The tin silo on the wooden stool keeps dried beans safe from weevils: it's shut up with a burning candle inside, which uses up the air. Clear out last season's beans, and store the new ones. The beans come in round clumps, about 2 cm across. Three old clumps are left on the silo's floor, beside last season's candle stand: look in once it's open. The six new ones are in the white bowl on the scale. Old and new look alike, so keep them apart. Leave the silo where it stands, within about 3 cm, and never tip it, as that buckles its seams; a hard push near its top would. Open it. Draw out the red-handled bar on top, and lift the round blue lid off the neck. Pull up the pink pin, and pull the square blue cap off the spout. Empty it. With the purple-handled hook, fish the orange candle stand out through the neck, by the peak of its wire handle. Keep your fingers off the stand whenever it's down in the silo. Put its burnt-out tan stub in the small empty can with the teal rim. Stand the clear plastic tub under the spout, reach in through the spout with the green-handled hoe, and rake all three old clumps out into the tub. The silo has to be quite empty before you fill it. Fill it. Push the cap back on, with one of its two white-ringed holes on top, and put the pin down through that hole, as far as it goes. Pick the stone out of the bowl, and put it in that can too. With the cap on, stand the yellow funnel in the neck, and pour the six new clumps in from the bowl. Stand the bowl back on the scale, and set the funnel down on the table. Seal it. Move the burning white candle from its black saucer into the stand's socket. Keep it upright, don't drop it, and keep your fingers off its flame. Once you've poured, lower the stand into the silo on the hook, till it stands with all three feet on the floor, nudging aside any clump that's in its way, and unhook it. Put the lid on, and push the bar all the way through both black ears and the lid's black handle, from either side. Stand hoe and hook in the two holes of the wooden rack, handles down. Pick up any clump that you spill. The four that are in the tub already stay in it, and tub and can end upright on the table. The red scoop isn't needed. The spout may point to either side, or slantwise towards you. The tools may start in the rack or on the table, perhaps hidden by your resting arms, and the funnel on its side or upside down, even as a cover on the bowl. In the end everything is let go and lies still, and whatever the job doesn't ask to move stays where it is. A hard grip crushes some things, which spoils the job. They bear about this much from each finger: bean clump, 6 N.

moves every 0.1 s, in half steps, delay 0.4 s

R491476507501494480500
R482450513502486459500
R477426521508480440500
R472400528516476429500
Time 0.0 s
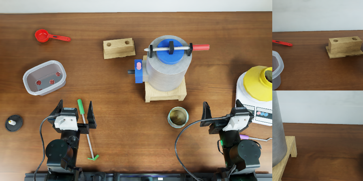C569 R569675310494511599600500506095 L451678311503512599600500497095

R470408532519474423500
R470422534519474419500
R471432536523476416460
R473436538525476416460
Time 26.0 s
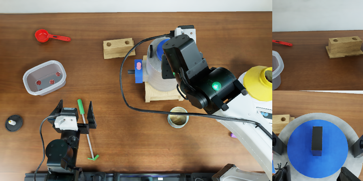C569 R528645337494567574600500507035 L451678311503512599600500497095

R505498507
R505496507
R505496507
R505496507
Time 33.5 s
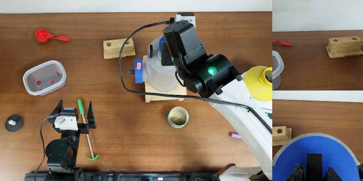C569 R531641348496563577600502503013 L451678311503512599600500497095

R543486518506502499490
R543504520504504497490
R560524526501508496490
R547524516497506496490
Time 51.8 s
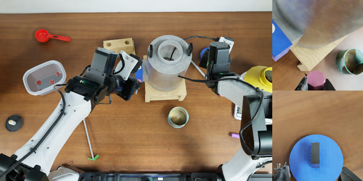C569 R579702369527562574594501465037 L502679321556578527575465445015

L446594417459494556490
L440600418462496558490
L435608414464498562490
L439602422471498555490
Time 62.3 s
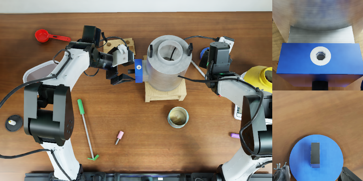C569 R579702369527562574594501465037 L499692346582558505506500400088

L517512494
L513510494
L511508494
L509506495
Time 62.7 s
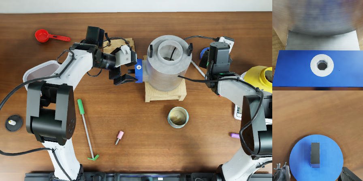C569 R579702369527562574594501465037 L501693347582557505505500400088

L509506495
L509506495
L509506495
L511506494
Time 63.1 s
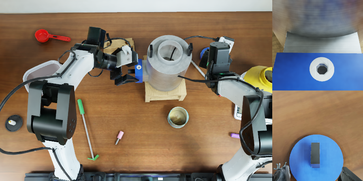C569 R579702369527562574594501465037 L502694346582557504506499400088

L509506495
L509506495
L506506497
L506506497
L506506497
L506506497
L506506497
L506506497
L506506497
L506504497
L504504499
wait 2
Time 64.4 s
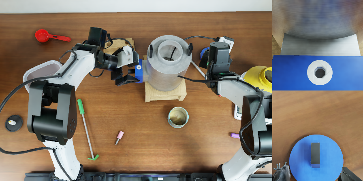C569 R579702369527562574594501465037 L503694346582558504505498400088

hold
hold
L500500500502502500460
L500500500502502500460
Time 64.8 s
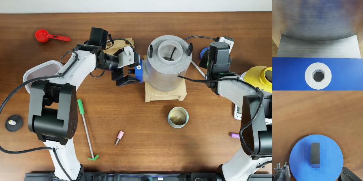C569 R579702369527562574594502465037 L503695346581558503506498400088

L500500500500500500460
L500500500500500500460
L500500500500500500460
hold
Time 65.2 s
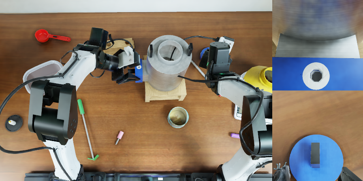C569 R579702369527562574594502465037 L503695345581558503505498400068

L494500499
L488500500
L486500500
L482500499
L479500497
L478498499
L472498502
L468498502
L472496504
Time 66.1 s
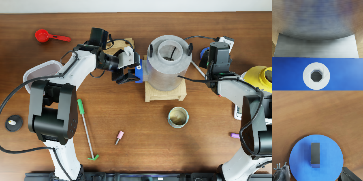C569 R579702369527562574594502465037 L503695345581558503505498400068

L471496506
L471494506
L500500500500500500490
L500500500
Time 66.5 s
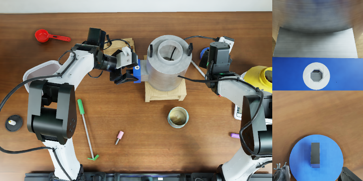C569 R579702369527562574594502465037 L501695345582558503505498400068

hold
L496500499
L490502497
L484502498
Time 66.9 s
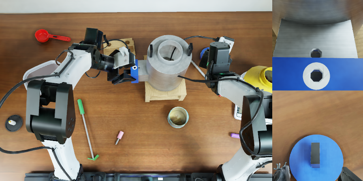C569 R579702369527562574594502465037 L499695345582558503505498400068

L484502498
L481500497
L475500497
L476500499
L500500500
L500500500
hold
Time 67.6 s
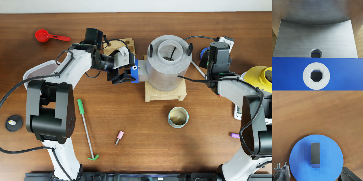C569 R579702369527562574594502465037 L499695345582558502505498400068

L496500499
L490500499
L484500498
L482500499
L480500499
L474500500
L472500500
L500500500
L500500500500500500490
L496496501
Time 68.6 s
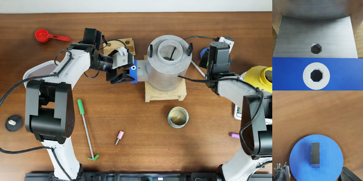C569 R579702369527562574594502465037 L498695345582558503505498400068

L495498497
L495496497
L492496497
L485496496
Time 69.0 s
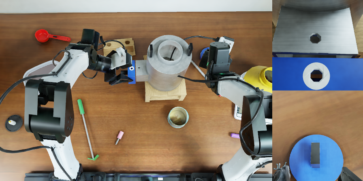C569 R579702369527562574594502465037 L496696345581558502505496400068

L482496499
L480496499
L476494501
L475494506
L479494507
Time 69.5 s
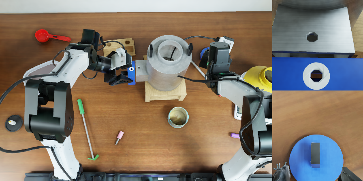C569 R579702369527562574594502465037 L496696344581559501505494400068

L485492506
L487490506
L487490506
L487490506
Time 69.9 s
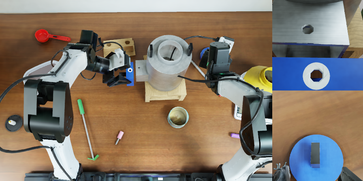C569 R579702369527562574594502465037 L495697343581559500505493400068

L487490506
L487490506
L491490507
L497490506
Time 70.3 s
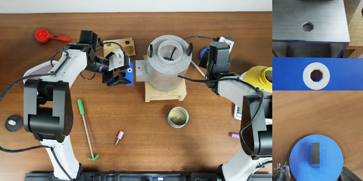C569 R579702369527562574594502465037 L495697343581559500504494400068

L501490504
L501490504
L501490504
L501490504
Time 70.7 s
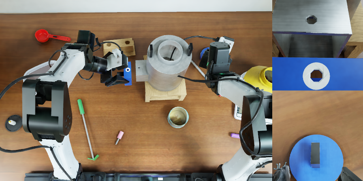C569 R579702369527562574594502465037 L493697344581559501505495400068

L501490504
L503490504
L503490506
L503492504
L501492504
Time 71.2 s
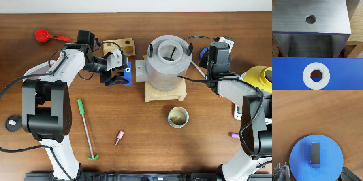C569 R579702369527562574594502465037 L493697343581559501505495400068

L501492504
L501492504
L501492506
L501492506
L501492506
L501494506
L501494506
L493486477504504499490
L483480448506510499490
L481478440508510499490
L495472432514512500490
L509474422514512500490
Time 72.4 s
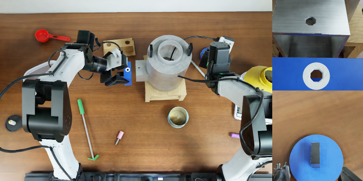C569 R579702369527562574594502465037 L493696343581558501505494400068

L517478409512512500490
L515484433508508501490
L527490434508510501490
L536498426506510501490
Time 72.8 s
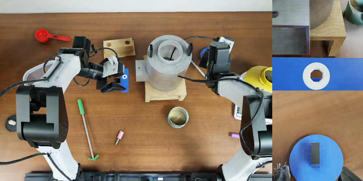C569 R579702369527562574594502465037 L490695334581558498501495400068

L542500409504510501490
L531496431502506502490
L533502435498504502490
L539512430498506502490
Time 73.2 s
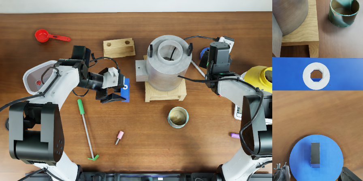C569 R579702369527562574594502465037 L493693322581558496496500400068

L547518415494506503490
L533514435495504505490
L533526445493502505490
L539542448495504505490
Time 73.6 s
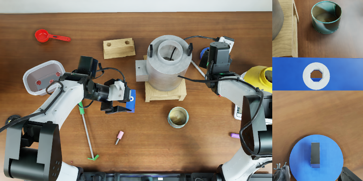C569 R579702369527562574594502465037 L498693312582557495491503400068

L546552439491506505490
L534558455489504506490
L523560475489502506490
L512558484487500508490
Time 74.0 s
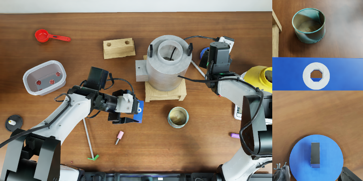C569 R579702369527562574594502465037 L505696304582557492486505401068

L506554483489500508490
L504546485493500505490
L502544484493500505490
L499534480493500505490
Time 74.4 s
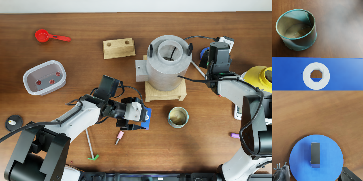C569 R579702369527562574594502465037 L510703300582556488483503401068

L499528480495500505490
L501528482495500505490
L501532482495500505490
L499534482495500505490
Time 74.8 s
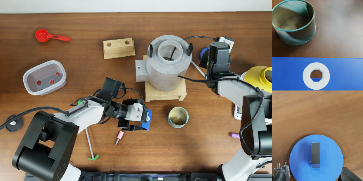C569 R579702369527562574594502465037 L510708301582556487483502401068

L499532480495500505490
L499526480495500505490
L499520482495500505490
L501516482495500505490
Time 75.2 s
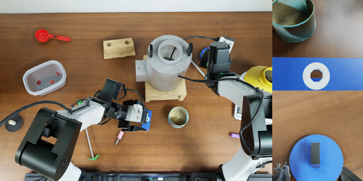C569 R579702369527562574594502465037 L511711301582556488484503401068

L502514484495500505490
L502514484495500505490
L501514482495500505490
L499514482495500505490
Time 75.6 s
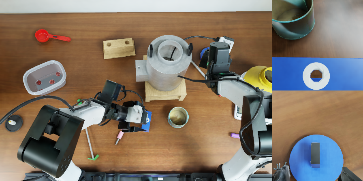C569 R579702369527562574594502465037 L510712300582556488484502401068

L500514484495500505490
L502514484495502505490
L501514482495502505490
L502512484495500505490
L502510484497500505490
L502510484497502505490
L502510484497502505490
L502510484497502505490
L502510484497500505490
L502510484497500505490
L502510484497500505490
L502512484497502505490
L502510484497502505490
L502510484497502505490
L502510484497500505490
L502510484497500505490
L502510484497500505490
L502510484497502505490
L502510484497502505490
L502510484497502505490
L502510484497500505490
L502510484497500505490
L502510484497500505490
L502510484497502505490
L502510484497502505490
L502510484497502505490
L502510484497500505490
L502510484497500505490
L502510484497500505490
L501514480495502507490
L501518476493502507490
L500522472493502509490
L500522474493502509490
L498522474493500509490
L499520478493500507490
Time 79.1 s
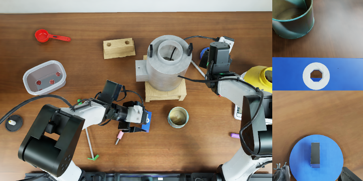C569 R579702369527562574594502465037 L511713300582556487483501401068

L499518480493500507490
L499516482495500507490
L499514482495500507490
L499514482495500507490
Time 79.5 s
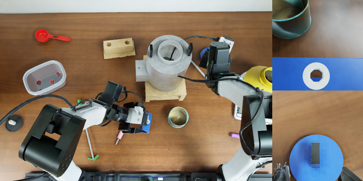C569 R579702369527562574594502465037 L511713299581557486483501402068

L499514482495500507490
L499514482495500507490
L499514482495500507490
L498512486
L499508492
L499504496
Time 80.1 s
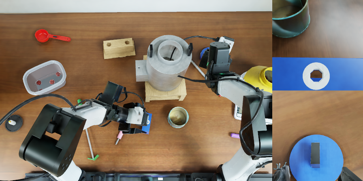C569 R579702369527562574594502465037 L511714298580558486483500402068

L499502496
hold
hold
hold
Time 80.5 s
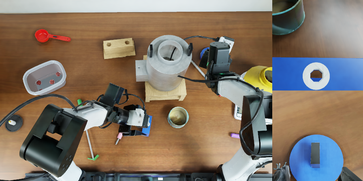C569 R579702369527562574594502465037 L511715297579559485483497402068

hold
hold
hold
hold
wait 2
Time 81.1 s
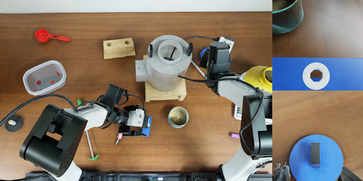C569 R579702369527562574594502465037 L510715296579559484483497402068

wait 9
L501498506502500498490
L499496510503500495490
L499496508
L499496506
L499496504
L499496504
L501496504
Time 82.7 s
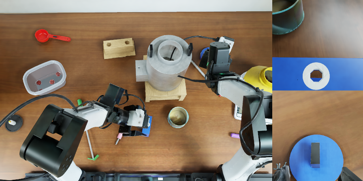C569 R579702369527562574594502465037 L511715297579559485483498402068

L501496504
L499496504
L499496504
L499496504
L499496504
L499496504
L499496504
L499496504
L499496504
L501496504
L501496504
L501496504
L501496504
L501496504
L500496502
L500496502
L501496504
L501496504
L501496504
L501496504
L501496504
L501498504
L501498504
L499500504
L499500504
L499500504
L499500504
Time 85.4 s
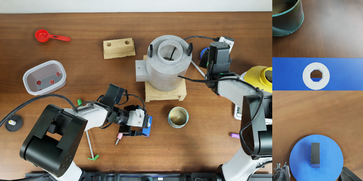C569 R579702369527562574594502465037 L511715297580558484482498402068

L499500504
L499500504
L499500504
L499500504
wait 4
R498462488498500500500 L500500502500500500518
R496426474496502503500 L500500502500500500518
